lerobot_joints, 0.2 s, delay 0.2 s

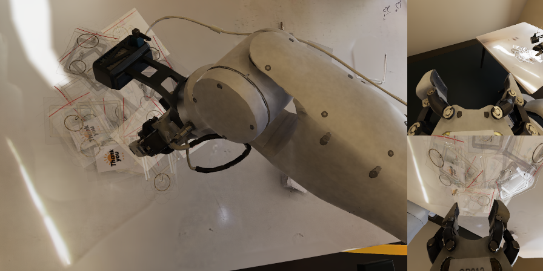R joints 26 -50 -38 -96 25 4 67, 426 -172 59, 0 16 -99, 66 -74 -12, 70. L joints 100 -57 -151 -122 0 -31 -81, 355 434 306, 88 -40 -26, -41 -91 1, 126. Camera 298 2 708, 18 -35 -92, -6 -94 35
{"right_j1.pos": 25.6, "right_j2.pos": -50.4, "right_j3.pos": -37.6, "right_j4.pos": -95.9, "right_j5.pos": 25.3, "right_j6.pos": 3.7, "right_j7.pos": 66.6, "right_grip.pos": 56, "left_j1.pos": 100.3, "left_j2.pos": -56.6, "left_j3.pos": -151.2, "left_j4.pos": -121.8, "left_j5.pos": 0.0, "left_j6.pos": -30.7, "left_j7.pos": -80.5, "left_grip.pos": 100}

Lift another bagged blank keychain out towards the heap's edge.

{"right_j1.pos": 28.5, "right_j2.pos": -37.8, "right_j3.pos": -38.0, "right_j4.pos": -107.8, "right_j5.pos": 5.4, "right_j6.pos": -23.2, "right_j7.pos": 62.0, "right_grip.pos": 44, "left_j1.pos": 100.3, "left_j2.pos": -56.6, "left_j3.pos": -151.2, "left_j4.pos": -121.8, "left_j5.pos": 0.0, "left_j6.pos": -30.7, "left_j7.pos": -80.5, "left_grip.pos": 100}
